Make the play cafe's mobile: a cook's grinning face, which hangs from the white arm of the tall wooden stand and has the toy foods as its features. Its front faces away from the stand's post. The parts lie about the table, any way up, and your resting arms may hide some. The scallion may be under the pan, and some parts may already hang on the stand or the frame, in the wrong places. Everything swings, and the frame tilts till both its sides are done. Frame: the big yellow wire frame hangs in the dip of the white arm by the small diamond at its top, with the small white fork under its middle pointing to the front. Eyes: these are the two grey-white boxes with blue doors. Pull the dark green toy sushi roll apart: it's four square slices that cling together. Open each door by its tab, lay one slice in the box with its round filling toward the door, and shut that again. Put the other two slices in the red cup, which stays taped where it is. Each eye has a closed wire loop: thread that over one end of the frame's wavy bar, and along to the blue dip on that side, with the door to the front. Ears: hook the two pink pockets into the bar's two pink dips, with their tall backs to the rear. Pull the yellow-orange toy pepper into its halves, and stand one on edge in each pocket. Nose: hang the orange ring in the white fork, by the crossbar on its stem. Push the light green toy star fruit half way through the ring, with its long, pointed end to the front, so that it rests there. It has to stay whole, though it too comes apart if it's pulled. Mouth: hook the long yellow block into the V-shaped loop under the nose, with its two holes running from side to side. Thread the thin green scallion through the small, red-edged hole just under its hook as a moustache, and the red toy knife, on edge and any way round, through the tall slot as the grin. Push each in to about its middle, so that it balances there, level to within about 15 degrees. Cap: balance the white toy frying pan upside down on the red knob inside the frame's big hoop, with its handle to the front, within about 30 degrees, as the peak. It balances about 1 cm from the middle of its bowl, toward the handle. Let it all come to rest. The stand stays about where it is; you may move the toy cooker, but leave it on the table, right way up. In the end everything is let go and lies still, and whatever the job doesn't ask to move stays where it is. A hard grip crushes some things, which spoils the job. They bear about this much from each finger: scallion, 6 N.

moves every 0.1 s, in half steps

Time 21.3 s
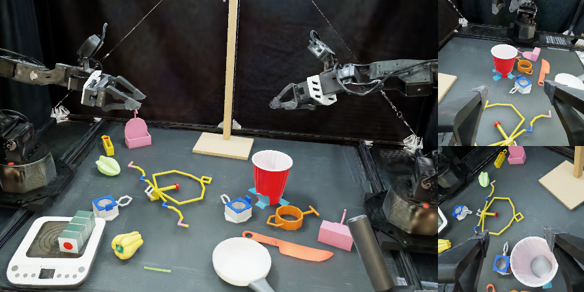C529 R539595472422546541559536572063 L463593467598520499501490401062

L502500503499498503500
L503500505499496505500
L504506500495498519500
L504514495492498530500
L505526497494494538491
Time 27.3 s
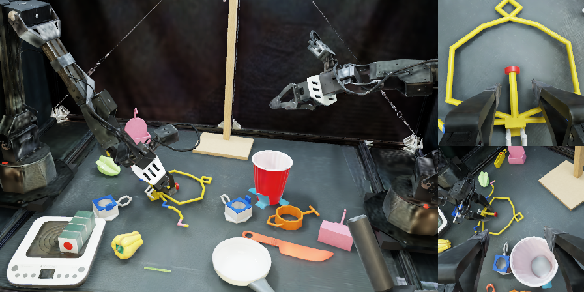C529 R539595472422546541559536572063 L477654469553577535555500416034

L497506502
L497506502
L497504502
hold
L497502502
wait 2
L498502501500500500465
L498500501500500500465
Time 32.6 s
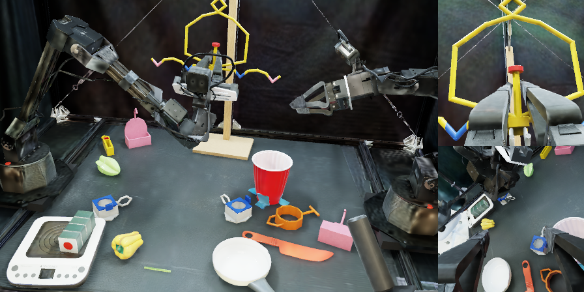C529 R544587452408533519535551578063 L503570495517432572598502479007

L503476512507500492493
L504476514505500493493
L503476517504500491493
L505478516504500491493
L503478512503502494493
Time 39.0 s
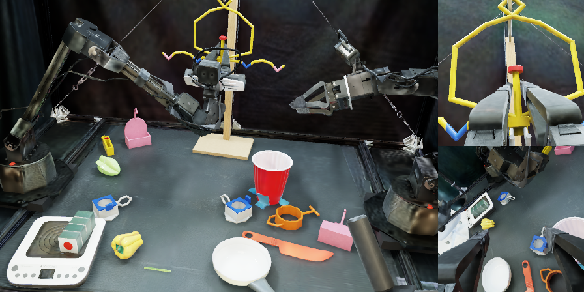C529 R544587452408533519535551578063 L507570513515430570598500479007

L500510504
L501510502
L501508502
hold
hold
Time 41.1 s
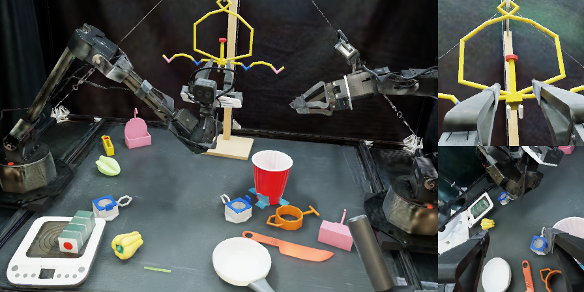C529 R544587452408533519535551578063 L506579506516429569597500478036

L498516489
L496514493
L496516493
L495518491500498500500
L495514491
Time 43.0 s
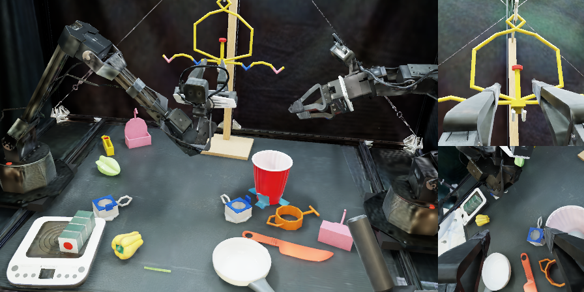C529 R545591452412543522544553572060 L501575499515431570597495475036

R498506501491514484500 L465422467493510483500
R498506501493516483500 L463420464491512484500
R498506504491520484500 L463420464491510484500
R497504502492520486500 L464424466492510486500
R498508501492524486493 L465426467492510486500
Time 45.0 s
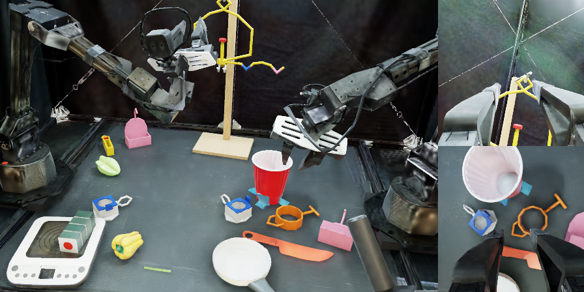C529 R547620445490586550595523480028 L490550485513435575590476464036

R502536480495540484500
R502534480495542484500
R502532480494542485500
R502532480494544485500
R501530478495544487500
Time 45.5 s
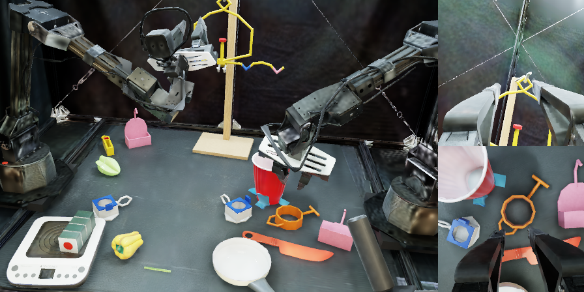C529 R548630440516588545586510450025 L490550485513435575590476464036

R505532476496542486500
R505534476496540486500
R503518485498528489500
R502516492498522492500
R504518495499520494500
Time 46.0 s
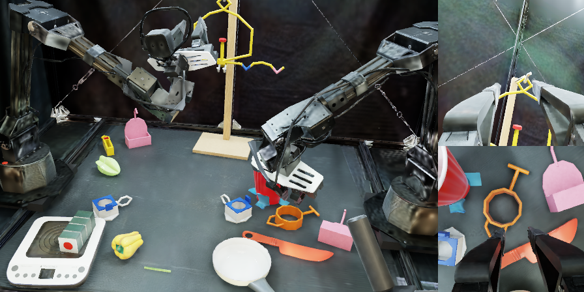C529 R549637436533587537573502431025 L490550485513435575590476464036

R507518496500518496500
R502510496501514497500
R503506498502508499500
R507504500
R508504502500504500500
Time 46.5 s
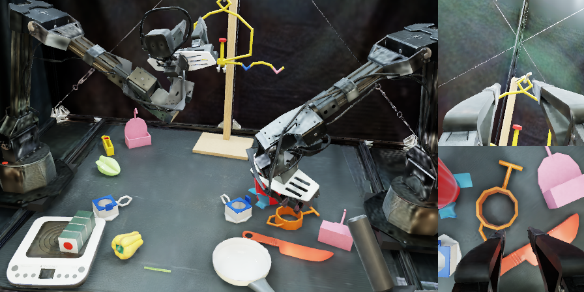C529 R549641435537586534568500427025 L490550485513435575590476464036

R514506504
R518508503
R516506504502504496500
R515502505
R514498504
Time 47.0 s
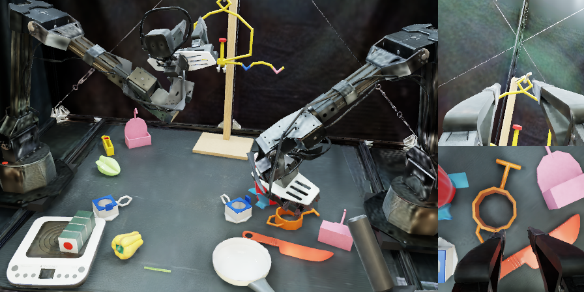C529 R550644435538586534567500426025 L490550485513435575590476464036

R512496505
R511494503
R511494503
R511494503
R509494504
R504494502
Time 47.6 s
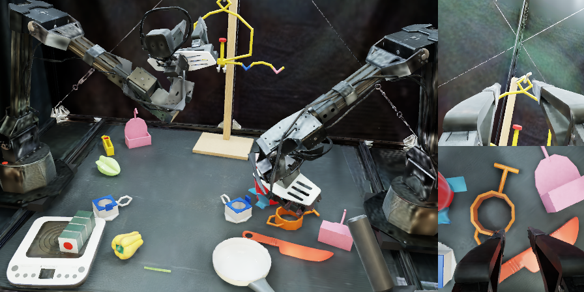C529 R551644435539585534567499425025 L490550485513435575590476464036

R503494501
R500494500
hold
hold
hold
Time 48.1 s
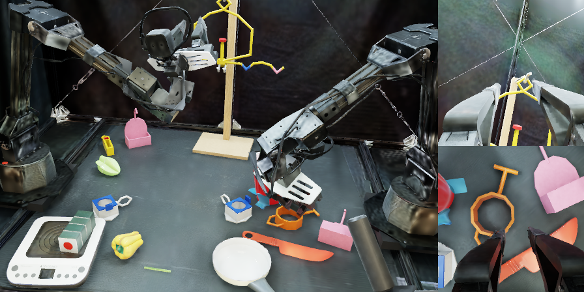C529 R551643436539586534566499425025 L490550485513435575590476464036

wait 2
R502518508
R506534515499500503500
R505530513
R507534512
R509534511
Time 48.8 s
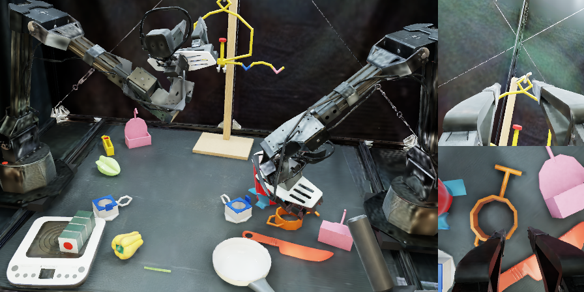C529 R552647438537587533566501425025 L490550485513435575590476464036

R508532509
R508530509
R508526509
R508526507
R508524507
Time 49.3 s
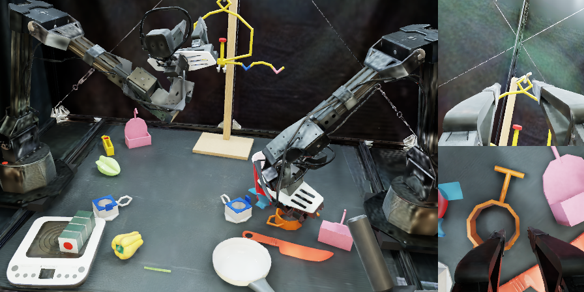C529 R554651439537587533566501425025 L490550485513435575590476464036

R508524507
R508524507
R510522506
R507518505
R505512504
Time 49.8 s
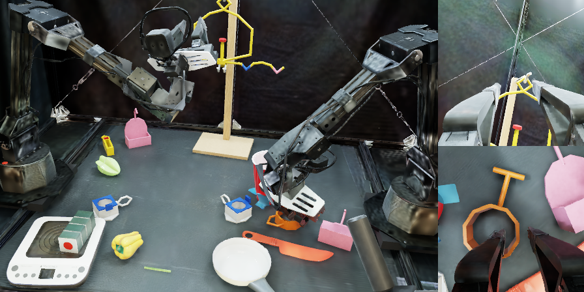C529 R555654440537587533566501425025 L490550485513435575590476464036

R504510502
R504510502
R503510501
R503510501
R501506502
R503504501
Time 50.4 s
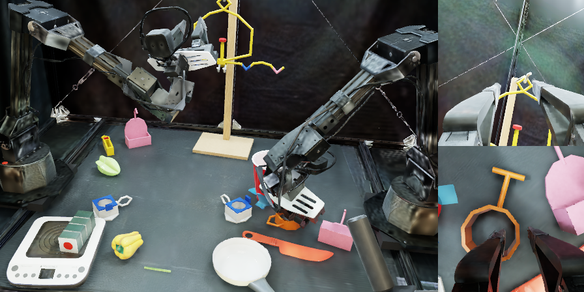C529 R555655440538586534566500425025 L490550485513435575590476464036

hold
hold
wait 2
R500500500500500500475
R500500500500500500475
R500500500500500500488
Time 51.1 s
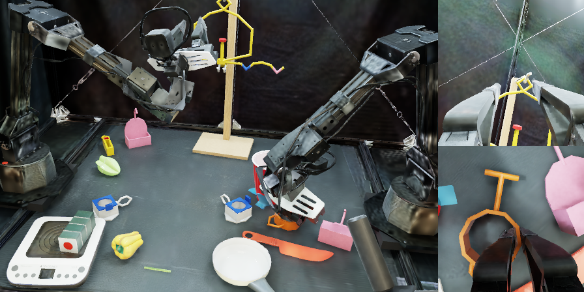C529 R555655440538586534566500425005 L490550485513435575590476464036

hold
hold
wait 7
R495472499499502503497 L482484508495502499500
R491444496498502504497 L466472517489504497500
R488418491501498502497 L456464523487506498500
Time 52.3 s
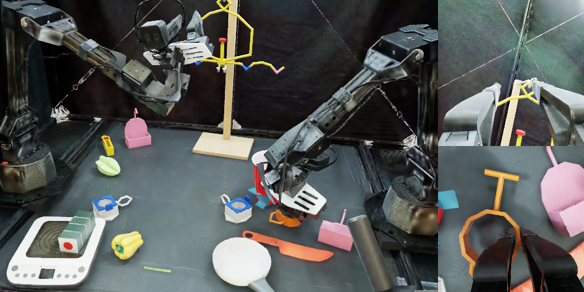C529 R556651440539585534566500425005 L486546487513438577589473463036

R484406488504492500497 L456466523487508498500
R484432488503494501497 L471482514491506501500
R484446484510488490497 L478486510494504501500
R483452482517484478497 L480490509495504503500
R480454477522480471497 L485494506495504503500
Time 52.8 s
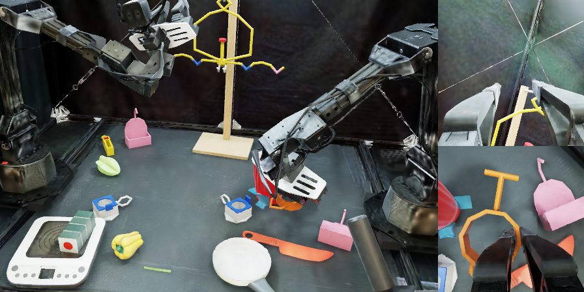C529 R555638438546578543570499429004 L479540491514443581587468462036

R475460477525478472497 L494502501
R473462481526478473497 L502508499
R470464485527476475497 L505510497
R465462492526476478497 L503510498
R461460497526474478497 L503508498
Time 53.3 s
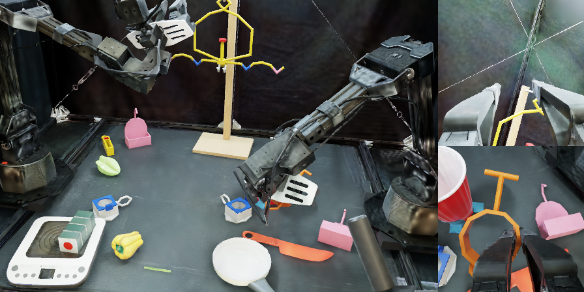C529 R550632437551556565580495441004 L479540491515444581587468462036

R454456508525472479497 L503506498
R448454518526472480497 L502504499
R448452535527474482497 L502504499
R446450547525476483497
R458458538517484490497
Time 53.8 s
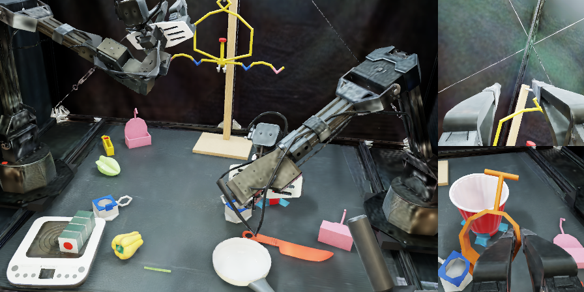C529 R541623443545534583589489456004 L479541491516444581587469462036

R460458546518488492497
R458452555522486490497
R460454555522488490497
R462452559523488491497
R463452563526490492497
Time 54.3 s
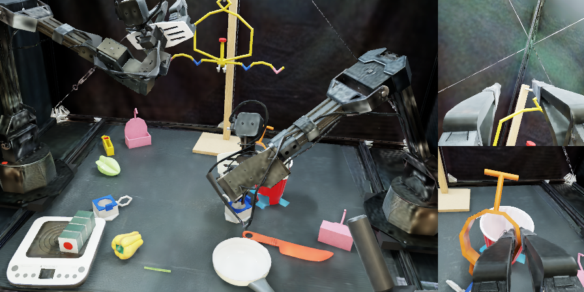C529 R534616455539516591592485463004 L479541491516444581587469462036

R465452564524490490497
R466452566527490491497
R466452568529490490497
R469456562527490491497
R468458565526488489497
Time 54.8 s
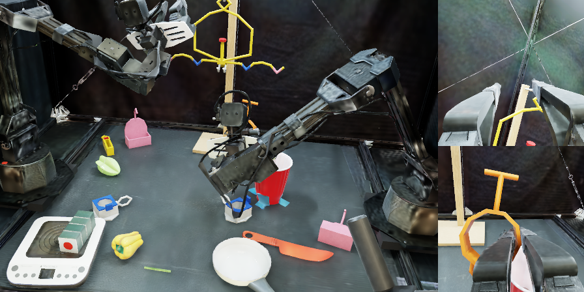C529 R527607469533494594593483467004 L479541491516444581587469462036

R465458567528486488497
R468464556524488490497
R464466558526488489497
R459464561529484486497
R466470550523486489497
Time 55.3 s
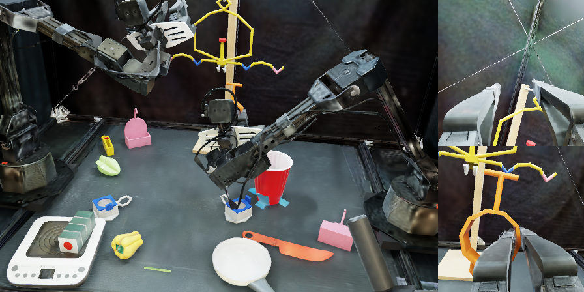C529 R520601482522473594594479472004 L479541491516444581587469462036

R467472554524486486497
R463472552524484486497
R468476544521488488497
R476480542516490491497
R480482537514490492497
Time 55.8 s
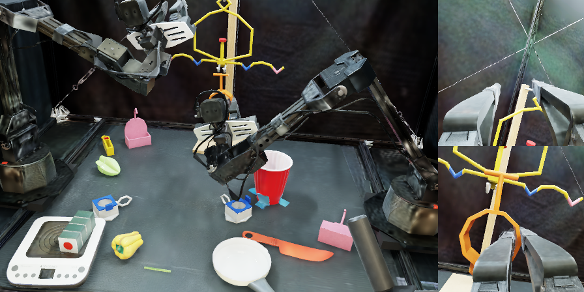C529 R513598492510458590594473477004 L479541491516444581587469462036

R482484533512492493497
R485486530510494494497
R490488519507494496497
R496490516
R497490515
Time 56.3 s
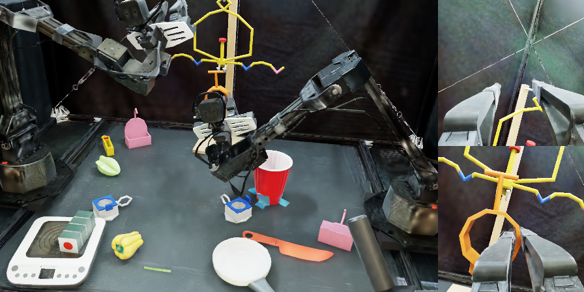C529 R511597497504454588593469480004 L479541491516444581587469462036

R497490515503498501497
R499490519
R499490519
R500490516503498501497
R499490510
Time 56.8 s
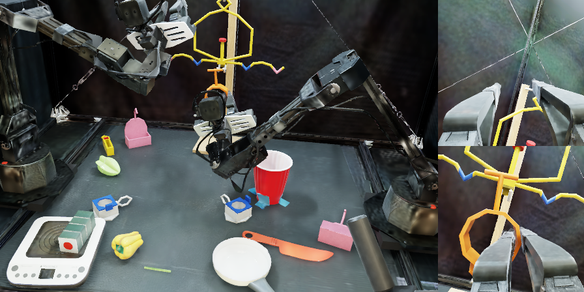C529 R511597500503453588593468480004 L479541491516444581587469462036

R499492503
R498492501
R500492500
R500490500
R500490500
R500490500
R501492502
R501492502
R501494502
R500494500
R500494500
R500494500
R500494500
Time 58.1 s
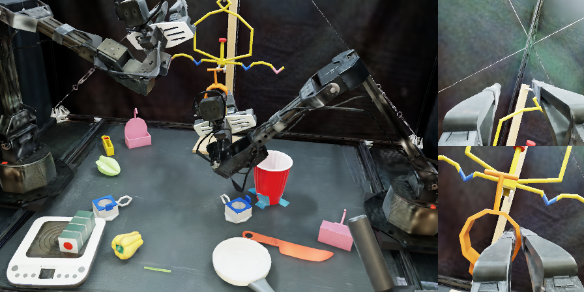C529 R511597501502452588593469480004 L479541491516444581587469462036

R500494500
hold
hold
hold
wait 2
R501500506500504504497
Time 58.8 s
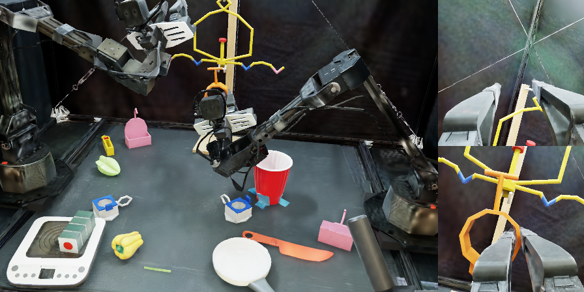C529 R511596501503452588593469480004 L479541491516444581587469462036

R504500514501508509497
R504500519502510511497
R505510520501510509497
R501518513500506504497
R500520512501506502497
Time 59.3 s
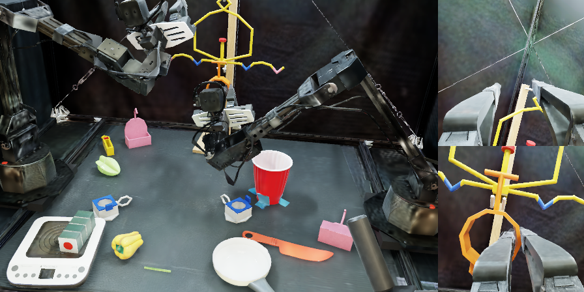C529 R512594504511452587594478475004 L479541491516444581587469462036

R500520512502506503497
R500520512501506502497
R501522513501506502497
R499524514500506500497
R499522510
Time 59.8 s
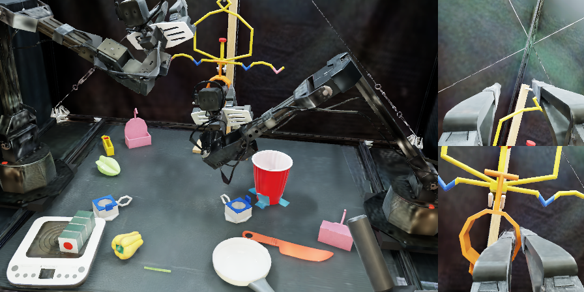C529 R513594507516451586594481471004 L479541491516444581587469462036

R499520505
R497518502
R497520502
R498518501
R498518501
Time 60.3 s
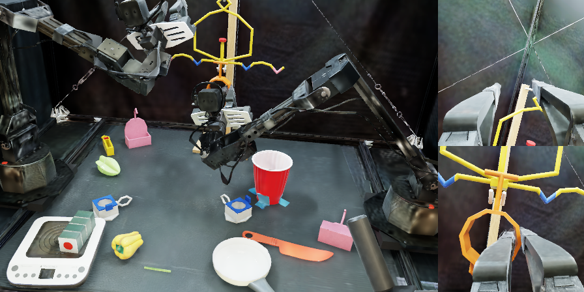C529 R513596507517451586594481471004 L479541491516444581587469462036

R498514501
R500508500
hold
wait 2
R499502498
R498502497
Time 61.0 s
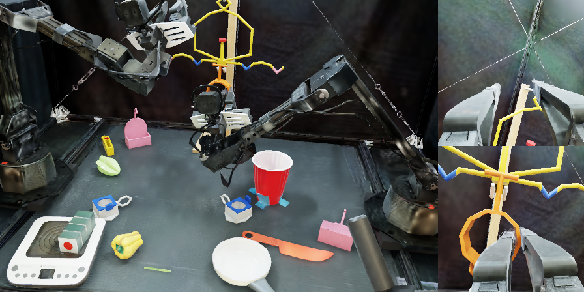C529 R512597507517451586593480470004 L479541491516444581587469462036

R498502497
R498502497
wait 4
R500498504
R502500511
R505500516
R504498514
R503500512
